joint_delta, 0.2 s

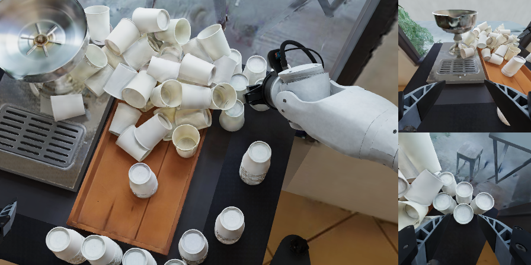R joints -2 -53 -23 -79 121 28 -32, 577 -155 80, 49 10 -86, 21 -98 1, 54. L joints 102 -73 -140 -114 18 38 -83, 352 398 152, 74 -32 -59, -39 -92 2, 80. Camera 114 24 1061, 36 -2 -93, -6 -100 0

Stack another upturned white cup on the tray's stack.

R488486497523491496515501
